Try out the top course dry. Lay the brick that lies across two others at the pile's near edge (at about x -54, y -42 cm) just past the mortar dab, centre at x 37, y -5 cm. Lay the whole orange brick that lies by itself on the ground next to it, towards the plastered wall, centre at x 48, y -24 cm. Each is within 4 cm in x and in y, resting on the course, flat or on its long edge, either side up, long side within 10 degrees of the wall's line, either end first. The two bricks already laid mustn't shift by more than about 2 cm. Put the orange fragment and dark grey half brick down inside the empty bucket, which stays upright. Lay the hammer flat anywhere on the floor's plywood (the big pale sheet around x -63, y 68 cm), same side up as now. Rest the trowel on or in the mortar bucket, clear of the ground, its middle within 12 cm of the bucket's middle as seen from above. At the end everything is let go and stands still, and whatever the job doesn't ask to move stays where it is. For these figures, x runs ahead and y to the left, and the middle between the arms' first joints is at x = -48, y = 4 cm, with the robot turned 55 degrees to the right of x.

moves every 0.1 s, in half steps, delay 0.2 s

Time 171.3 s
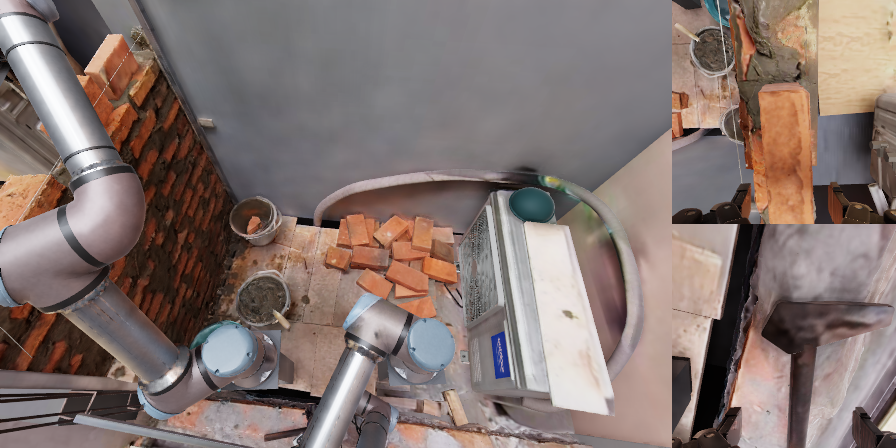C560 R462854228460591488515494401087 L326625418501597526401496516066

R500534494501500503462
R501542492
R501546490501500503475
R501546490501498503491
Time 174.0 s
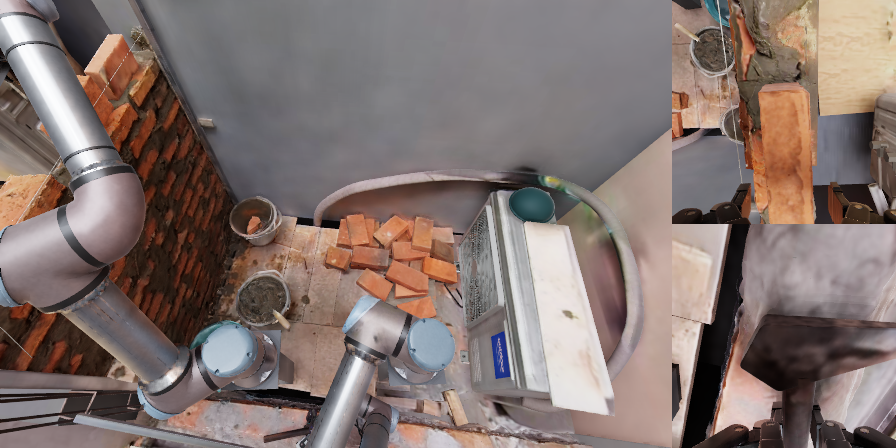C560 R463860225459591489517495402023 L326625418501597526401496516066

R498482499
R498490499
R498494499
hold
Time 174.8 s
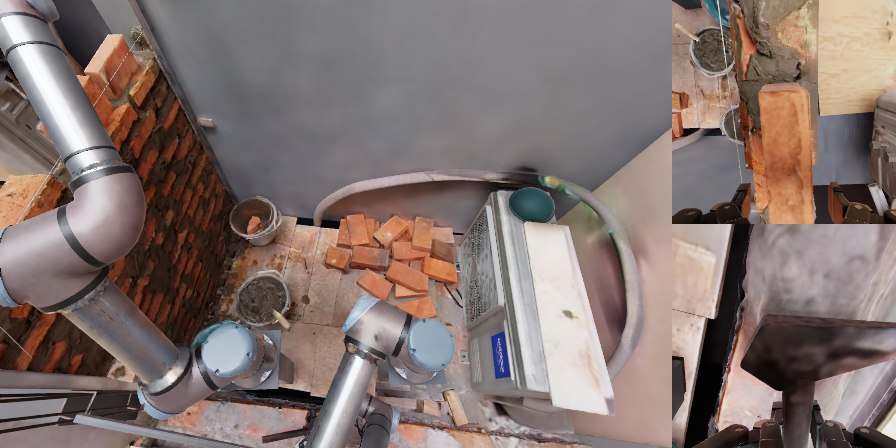C560 R463856225459590489516495401023 L326625418501597526401496516066

R501500503501502496490
R504490512506504489490
R510474531512508479490
R522452554518514466490
R538426581523520453490
R560400608527526441490
R586376631528530431490
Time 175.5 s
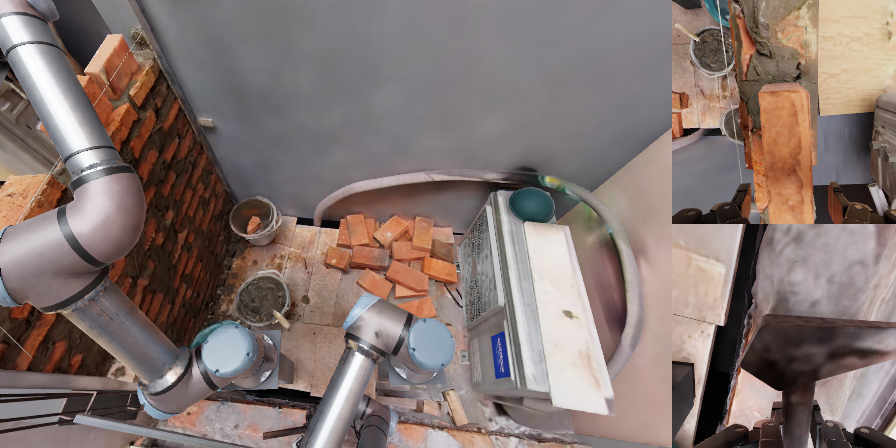C560 R464854228465594493513498401023 L326625418501597526401496516066

R613354649526536424490
R635340659522538423490
R614372624516530440490
R622370618513532443490
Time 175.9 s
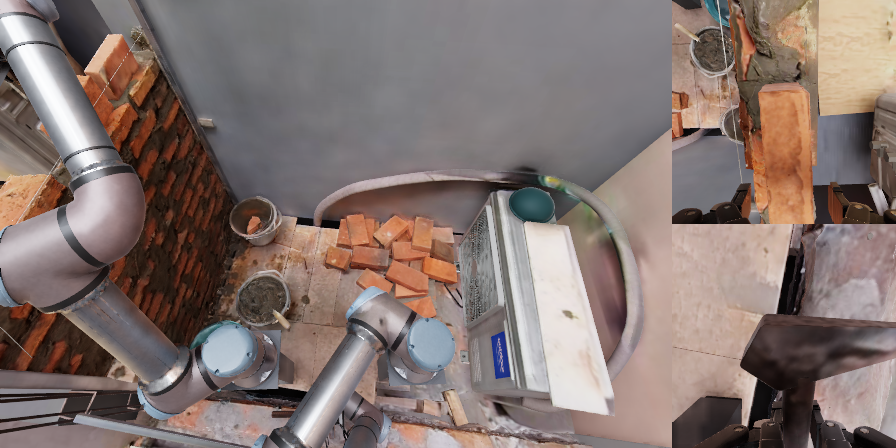C560 R472841242491599507502507400023 L326625418501597526401496516066

R624378606511530449490
R620384594508528452490
R603404576507524462490
R573434551505516474490
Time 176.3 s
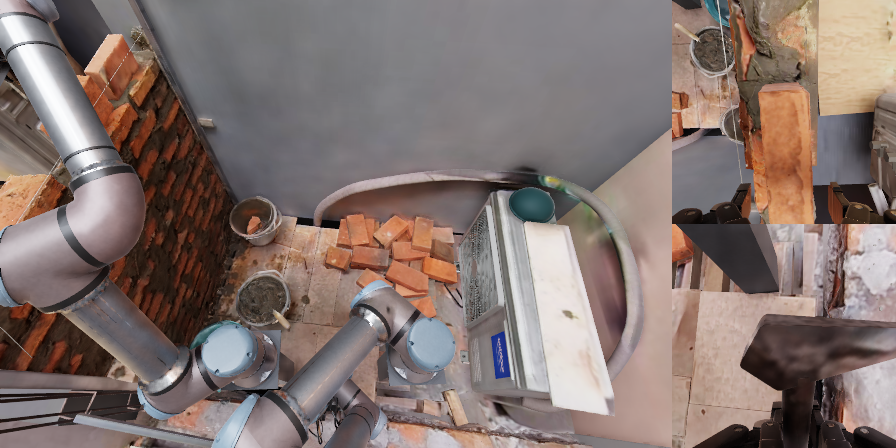C560 R486825257517598513491514401023 L326625418501597526401496516066

R546460531503510484490
R526478517501506492490
R514488509
R509494505
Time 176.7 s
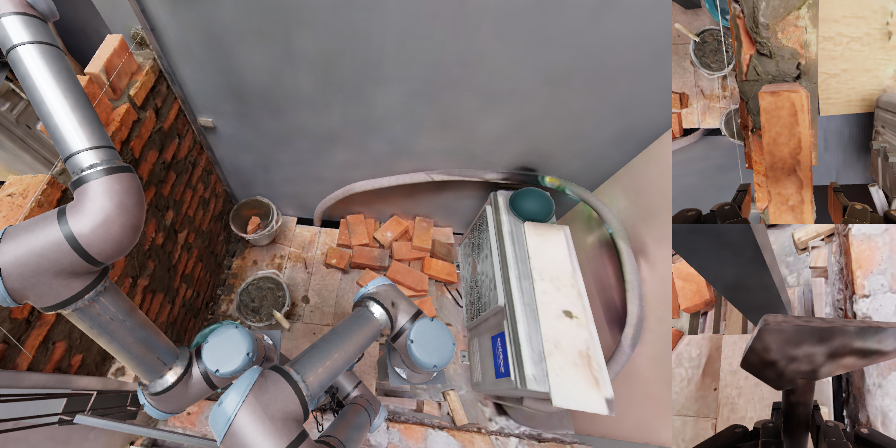C560 R496816264530595513486518403023 L326625418501597526401496516066

R506496502
R504498501
hold
hold
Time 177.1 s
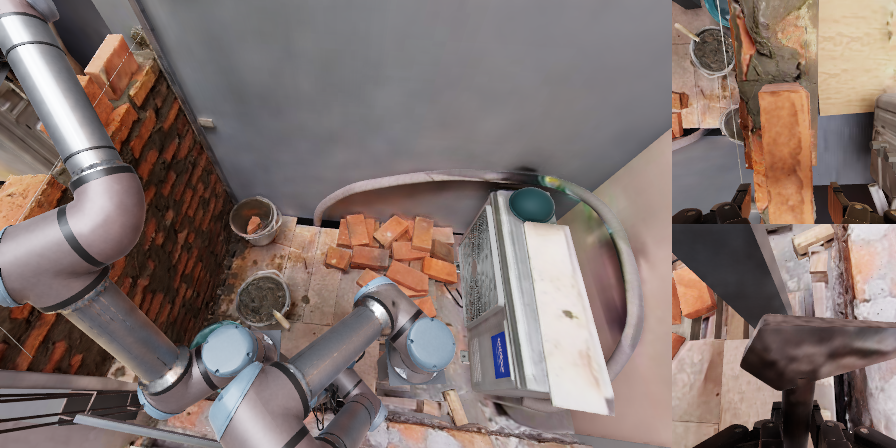C560 R497815265531594512485518403023 L326625418501597526401496516066

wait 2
R499498497502498501490
R496492488509496503490
R490480475518494508490
R483464456528490516490
R479448438536486525490
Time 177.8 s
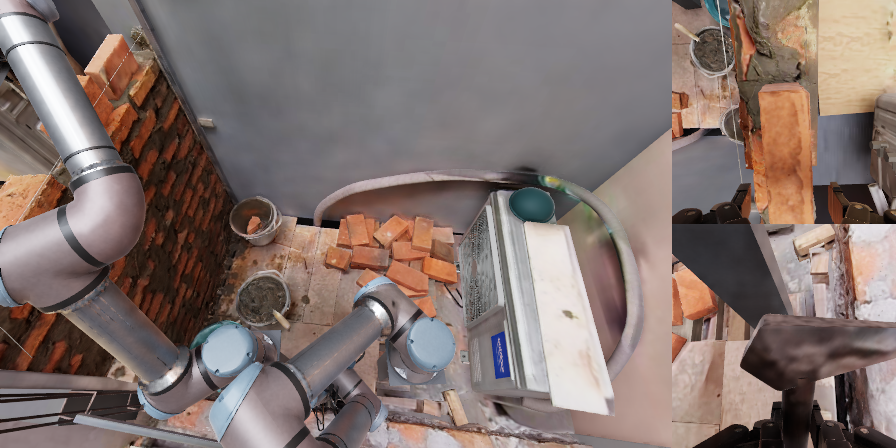C560 R497814265531594515485520403023 L326625418501597526401496516066

R478430418540482537490
R480412400542478549490
R484396382541474559490
R491384366533470569490
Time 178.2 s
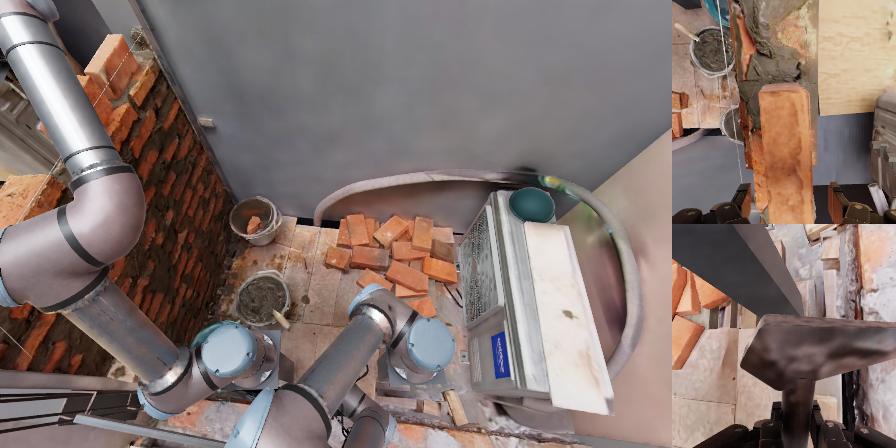C560 R495809258522593528488531406023 L326625418501597526401496516066

R502374355525468574490
R514370350514468577490
R524370350503466577490
R534376357494468572490
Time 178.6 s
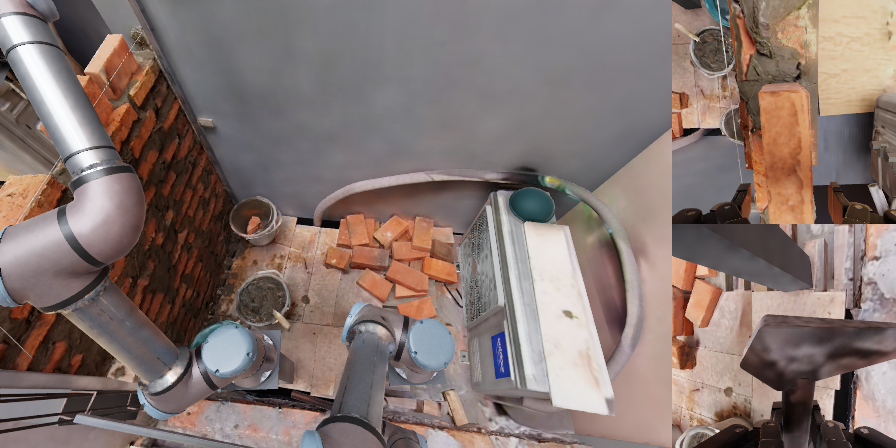C560 R493794241489589544489543411023 L326625418501597526401496516066

R541388370487470563490
R540404391484474552490
R534428419485480537490
R523452446490486524490
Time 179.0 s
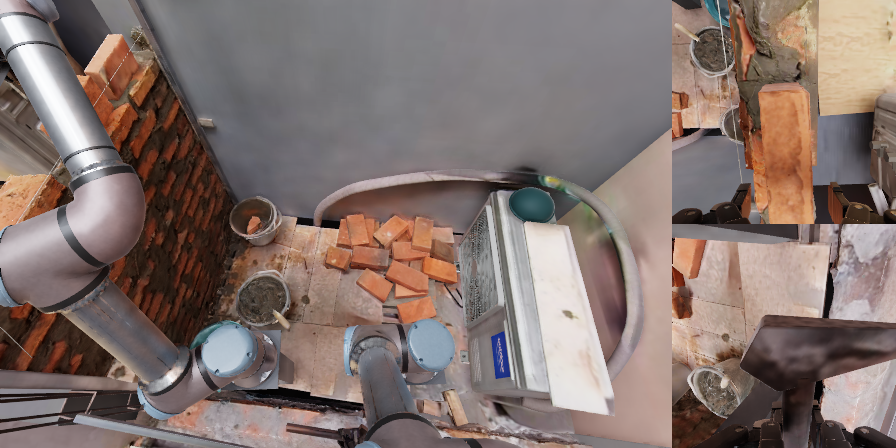C560 R497779225459582539489538408023 L326625418501597526401496516066

R513472469493492514490
R508486484497496508490
R503494491
R501496496
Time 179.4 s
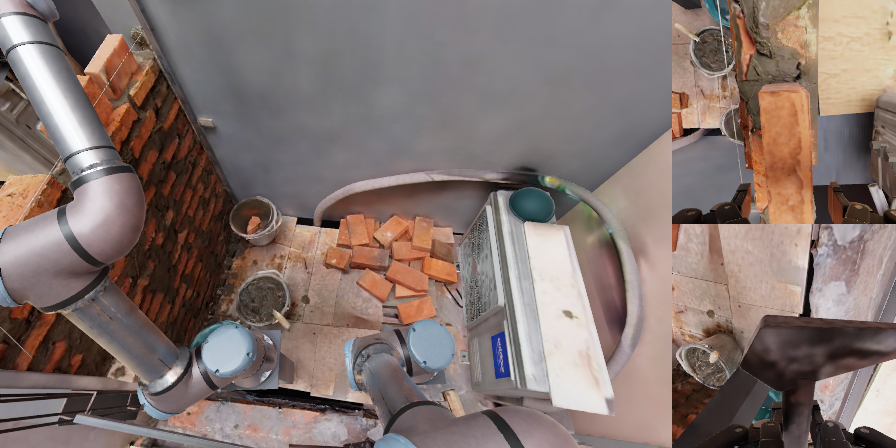C560 R500774219449579534490534406023 L326625418501597526401496516066

R499498496
R499498496
hold
hold
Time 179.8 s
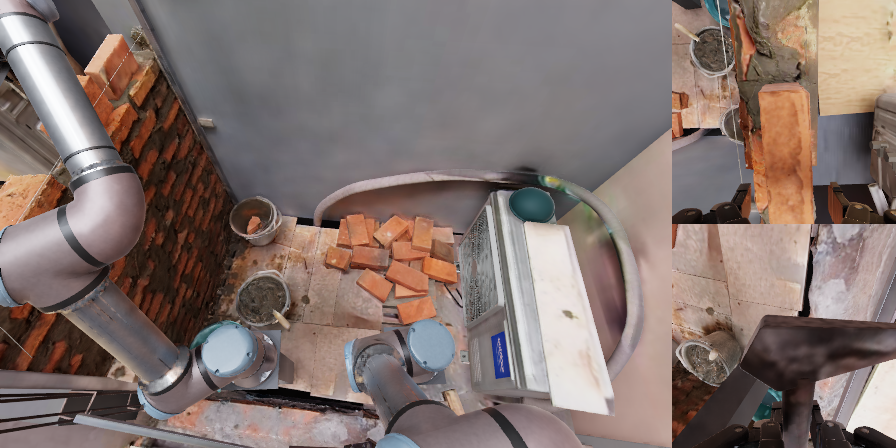C560 R500773218448579533490533406023 L326625418501597526401496516066

hold
R501504490
R506516464497498497490
R512534422493496495490
R520558374489492494490
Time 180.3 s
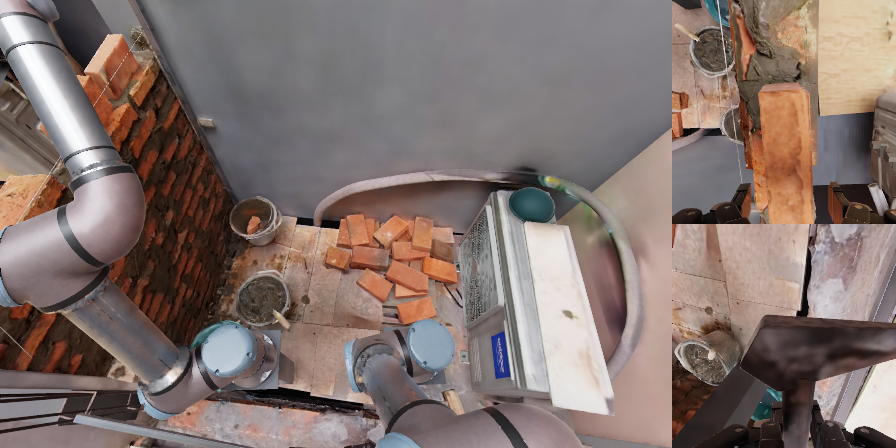C560 R500773217448579533490533406023 L326625418501597526401496516066

R527586323486490491490
R529616281484488490490
R524600320487490494490
R522624300484488492490
